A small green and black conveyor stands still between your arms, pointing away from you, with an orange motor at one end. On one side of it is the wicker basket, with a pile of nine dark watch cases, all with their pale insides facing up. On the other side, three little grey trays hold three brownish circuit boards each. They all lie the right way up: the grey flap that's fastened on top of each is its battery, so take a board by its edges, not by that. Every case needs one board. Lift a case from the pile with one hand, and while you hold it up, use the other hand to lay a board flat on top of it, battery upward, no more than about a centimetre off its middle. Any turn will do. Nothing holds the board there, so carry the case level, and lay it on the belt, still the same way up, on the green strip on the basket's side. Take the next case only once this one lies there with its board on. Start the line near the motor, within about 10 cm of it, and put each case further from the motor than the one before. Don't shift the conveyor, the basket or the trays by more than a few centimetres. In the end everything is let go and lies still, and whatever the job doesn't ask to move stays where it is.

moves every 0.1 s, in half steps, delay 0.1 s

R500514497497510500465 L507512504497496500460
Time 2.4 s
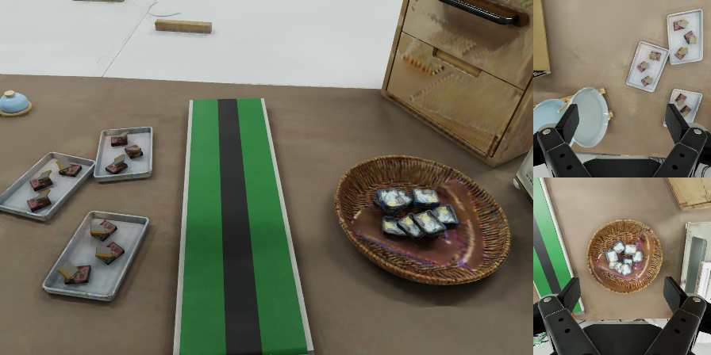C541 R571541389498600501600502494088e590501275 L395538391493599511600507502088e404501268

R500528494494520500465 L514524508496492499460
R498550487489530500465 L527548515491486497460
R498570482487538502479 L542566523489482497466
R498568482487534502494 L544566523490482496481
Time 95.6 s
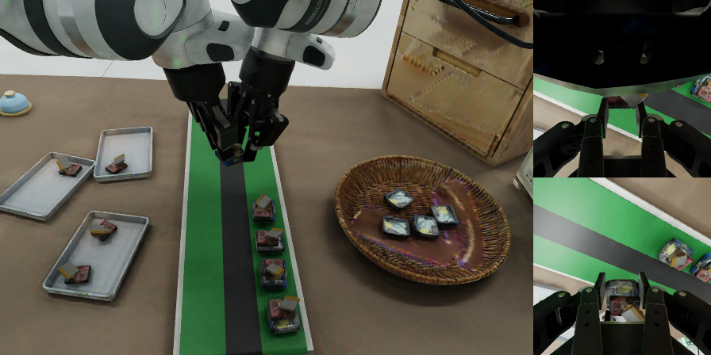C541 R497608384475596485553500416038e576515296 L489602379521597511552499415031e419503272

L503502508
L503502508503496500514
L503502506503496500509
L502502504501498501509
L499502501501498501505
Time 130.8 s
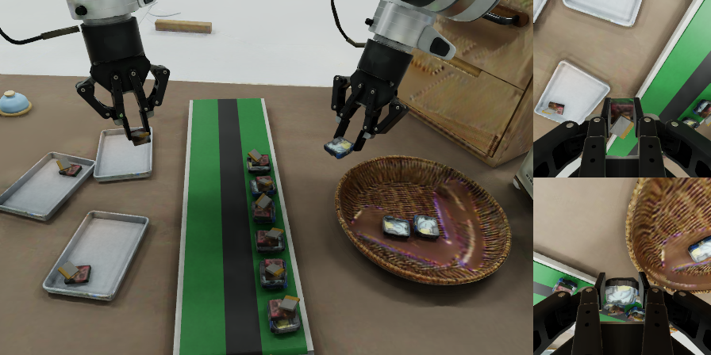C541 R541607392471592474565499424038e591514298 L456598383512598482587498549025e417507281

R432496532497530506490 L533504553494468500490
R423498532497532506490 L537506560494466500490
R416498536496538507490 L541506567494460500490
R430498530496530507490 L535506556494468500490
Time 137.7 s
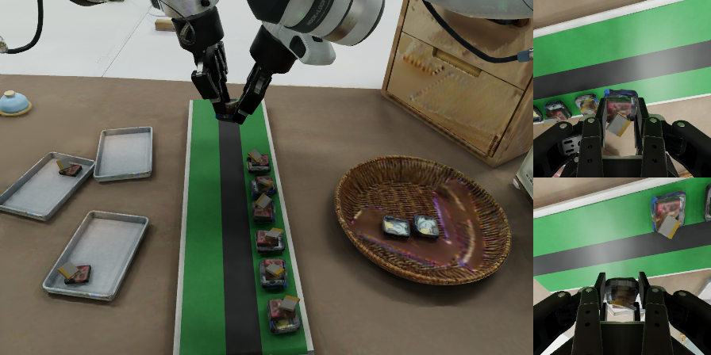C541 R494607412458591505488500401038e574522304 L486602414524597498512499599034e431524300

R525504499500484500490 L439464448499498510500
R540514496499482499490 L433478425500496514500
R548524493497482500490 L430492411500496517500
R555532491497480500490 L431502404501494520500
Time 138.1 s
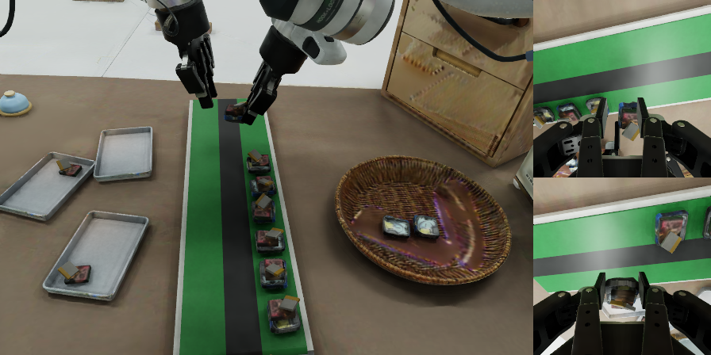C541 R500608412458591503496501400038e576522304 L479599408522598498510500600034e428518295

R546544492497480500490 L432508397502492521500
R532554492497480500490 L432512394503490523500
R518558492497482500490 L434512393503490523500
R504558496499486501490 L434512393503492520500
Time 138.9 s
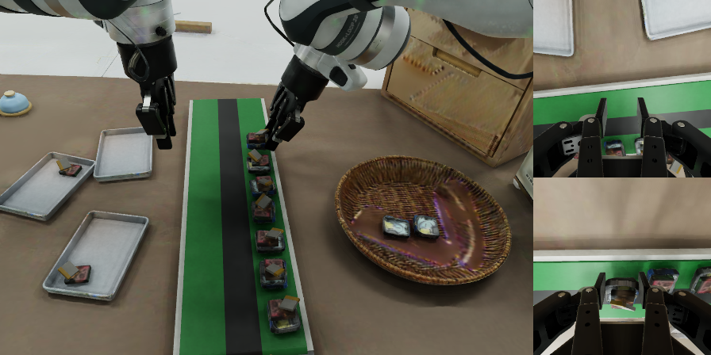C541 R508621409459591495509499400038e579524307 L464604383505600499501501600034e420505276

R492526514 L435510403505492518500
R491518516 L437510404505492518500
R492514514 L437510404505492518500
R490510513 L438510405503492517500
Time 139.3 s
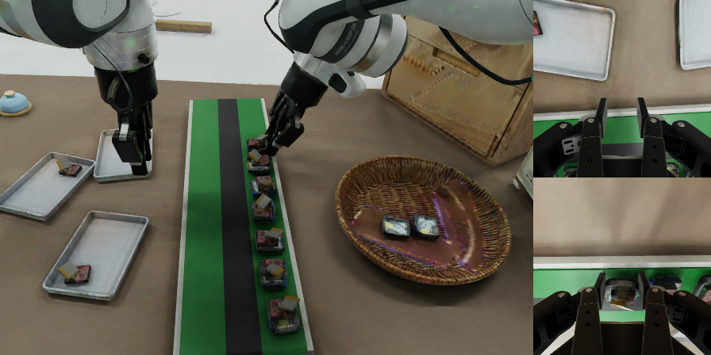C541 R508623409459591495510499400038e579525308 L456607370496600498496502600034e414501267

R492510514 L441516408503492517500
R492510514 L442520410503492517500
R492510514 L444524414505492518500
R492510512 L447534419505492518500
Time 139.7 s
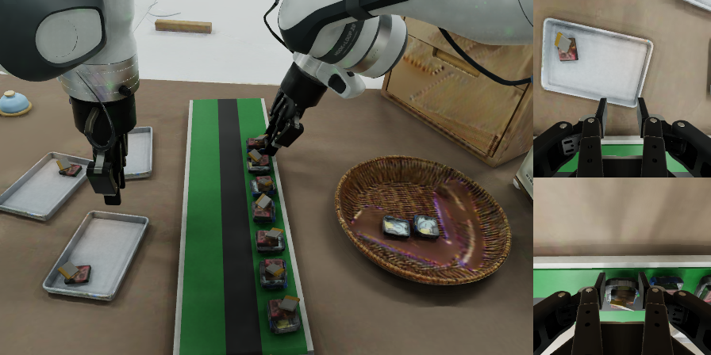C541 R508624410459591496509500400038e579525308 L449612358488599497492502600034e410499260

R495508509 L448542424505492518500
R496504507 L456538439503492517500
R499500507500500500514 L463534454505492515500
R497500506500500500509 L469530468505492515500
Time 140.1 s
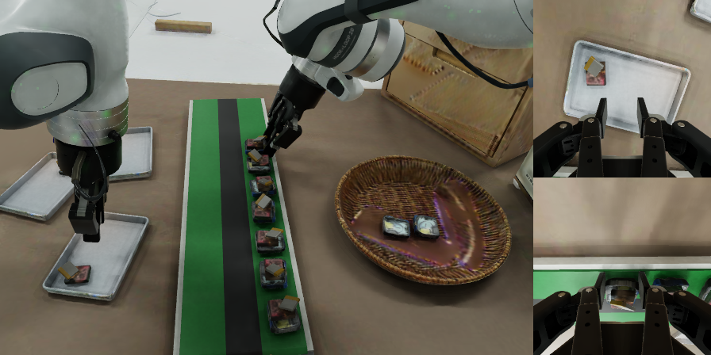C541 R507625410458591496509500400038e579525309 L444619347481598495487502599034e408499256

R500486506500500500509 L475516482505496513500
R504472504500500500506 L481504493505498510500
R516444498500502500507 L484496502506500506500
R528422488499502499509 L486492506504500504500
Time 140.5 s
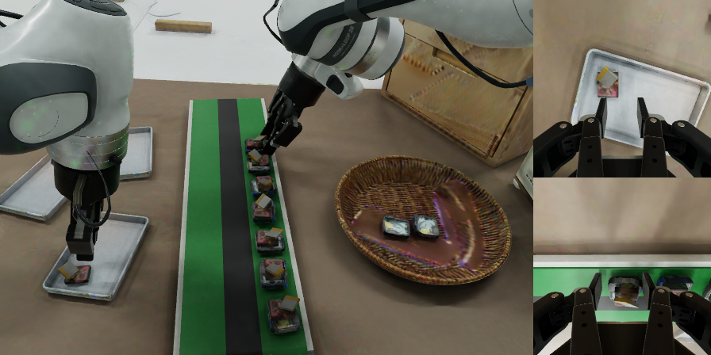C541 R507623413458591498509502400047e579525308 L442622344478597495485502599034e408499256

R532420478496504499509 L486492506504500504500
R550426456494504497500 L486492506504500504500
R566436439493506499500 L487492505
R577450424493508496500 L490494502
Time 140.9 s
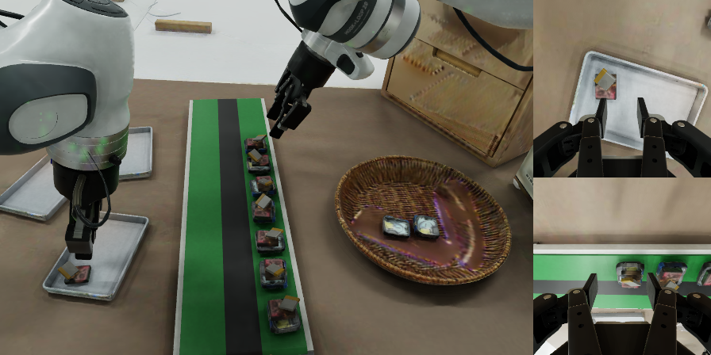C541 R511614414457590500507503400056e581522306 L442622345477597496485501599034e408499256

R588466413493506496500 L494494500
R592476406493506496500 L497498497
R592484403494506497500
R594490401496506496500
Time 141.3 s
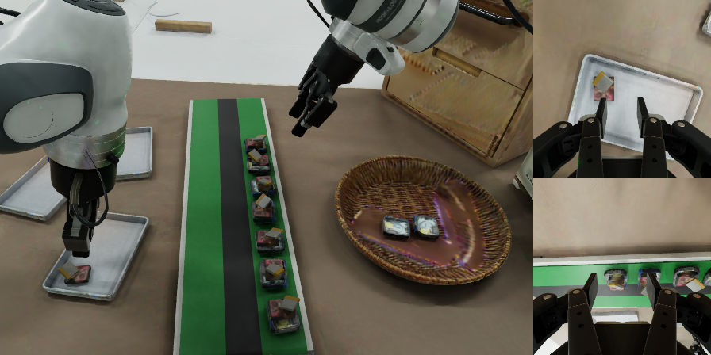C541 R523610406457590500503501400056e585514297 L441621345476597497485500599034e407498255

R594492404497508497500
R592492408498508496500
R592492411501510496500
R594492413501510496500
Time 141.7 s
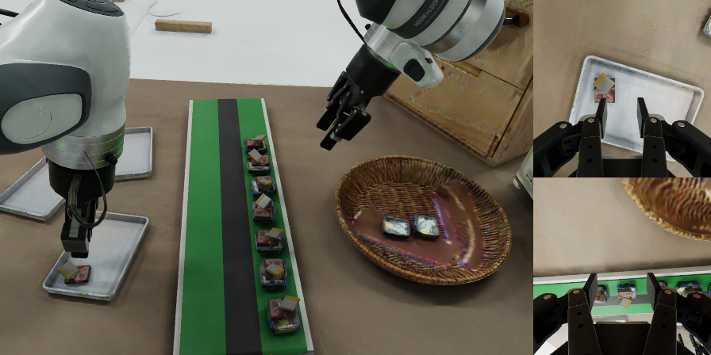C541 R535610397457590500500499400056e588508288 L441621345476597497485500599034e407498255

R593492414501510496500
R593492414503510497500
R593490417503510497500
R590490417503508497500
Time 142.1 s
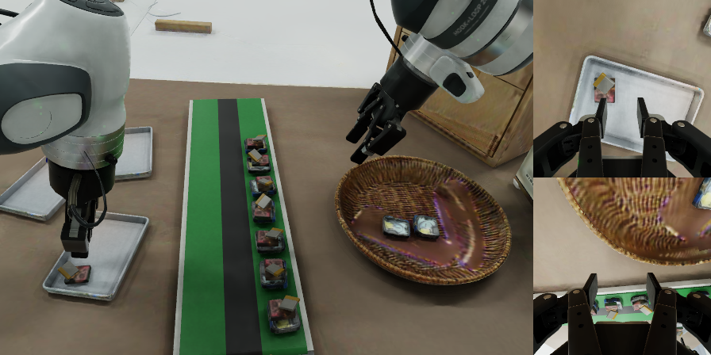C541 R545610389457590501496499400056e590503280 L441621345476597497485500599034e407498255

R590490417501508499500
R590490417501510499500
R586492419501510499500
R586498419501510499500
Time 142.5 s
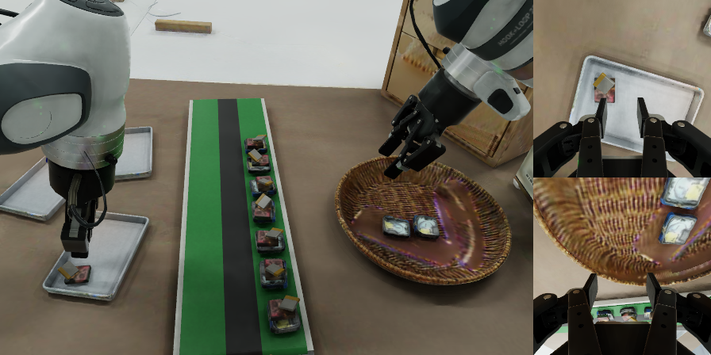C541 R560611380458591503491500400056e591500270 L441621345476597497485500599034e407498255

R583504419501508499500
R579508420501508499500
R555502439501506499500
R544510448503506500500
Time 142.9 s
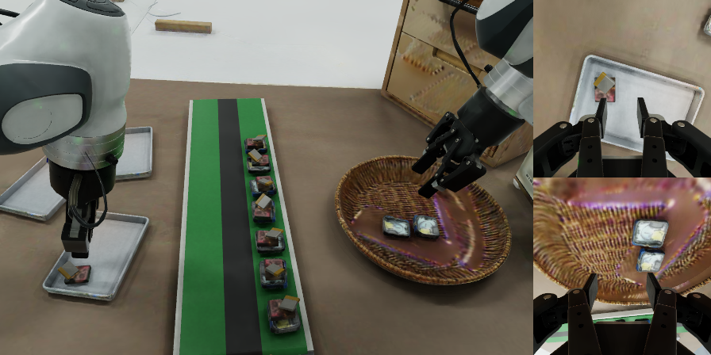C541 R571613372459591504488499401056e591498264 L441621345476597497485500599034e407498255

R534514455503506500500
R534520458503506500500
R533518462501506501500
R529514467501506501500
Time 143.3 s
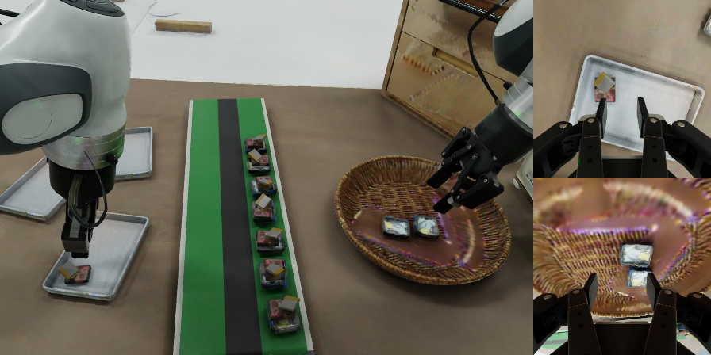C541 R575617368459591505486499401056e591498261 L441621345476597497485500599034e407498255

R522506471
R518504475
R515502478503504500500
R515504478
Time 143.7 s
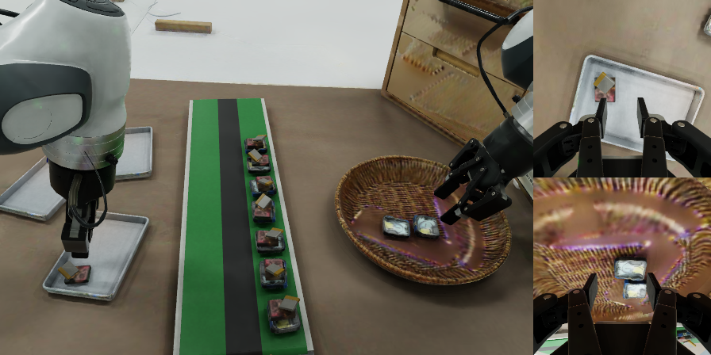C541 R578620366458591506485499401056e592498261 L441621345476597497485500599034e407498255

R515504478503506500500
R514506480
R509500481
R508496483
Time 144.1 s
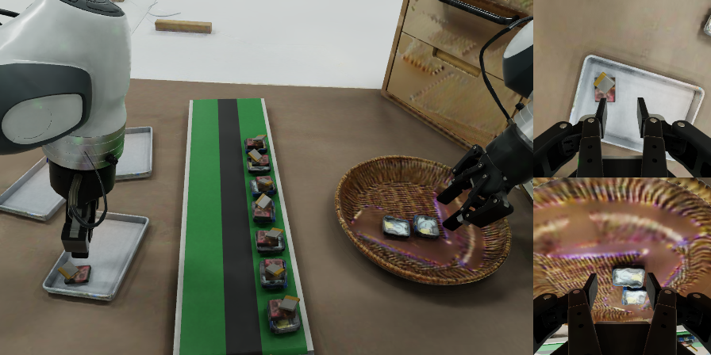C541 R579622365459591507483499401056e592498261 L441621345476597497485500599034e407498255

R507492487
R507490487
R507490487
R507490487
R504490487
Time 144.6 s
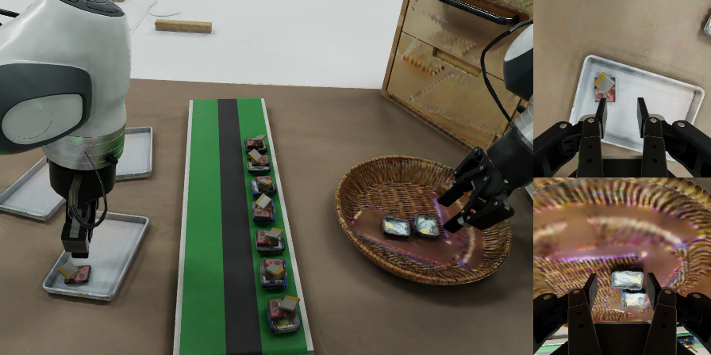C541 R580622364459591507482500402056e592498261 L441621345476597497485500599034e407498255

R501492490
R498494493
R497496494
R496498499
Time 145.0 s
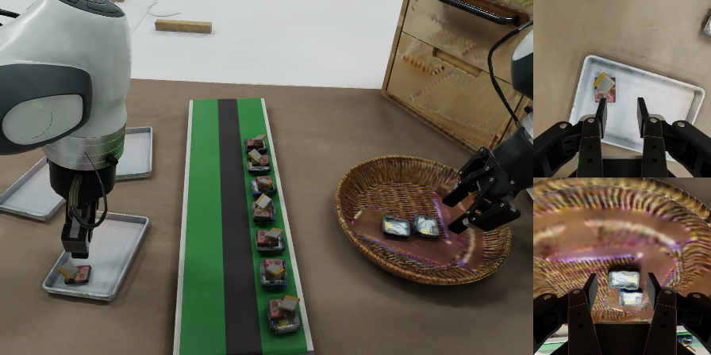C541 R580621363459591508482501402056e591498259 L441621345476597497485500599034e407498255

hold
hold
hold
hold
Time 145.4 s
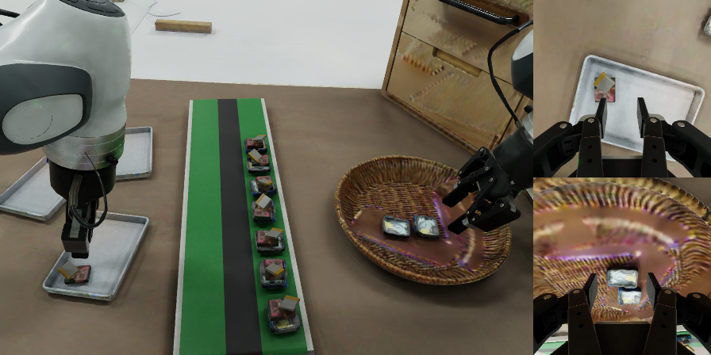C541 R580621363459591508482501402056e591497258 L441621345476597497485500599034e407498255

hold
R497506503 L505500491
R494512503 L511500483
R494516503 L515506473
R493522504 L516512463
R493524504 L510524463
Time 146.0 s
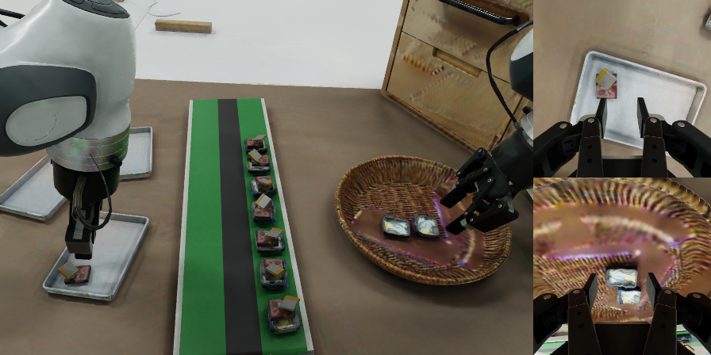C541 R579622362458591508482500402056e591498259 L443621344476597497485500599034e407498255

R494526506 L501532467
R496522507 L498528476
R496522507 L495528485
R497520509 L495526490
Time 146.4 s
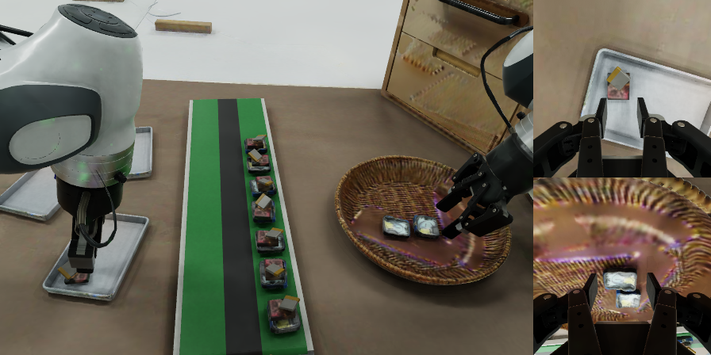C541 R578624362458590507482499402056e592498260 L443625341475597496485501599034e408498255

R496520507 L496526493
R496522507 L493526493
R493524507 L491524495
R493524507 L491520495
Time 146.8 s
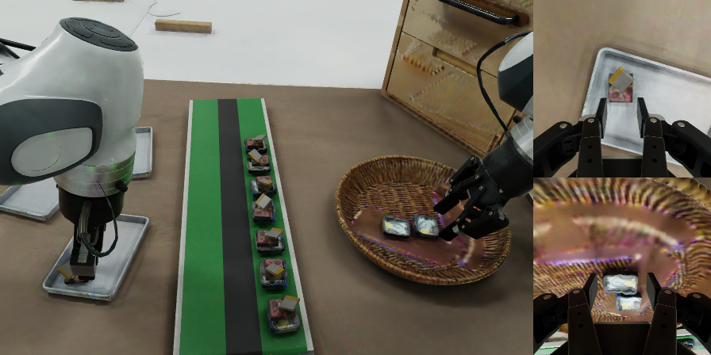C541 R578625363458590507482499402056e592498262 L443627340475597496485501599034e408499256

R493524507 L490516496
R496518507 L491512497
R496514507 L491510497
R499510507 L491508497
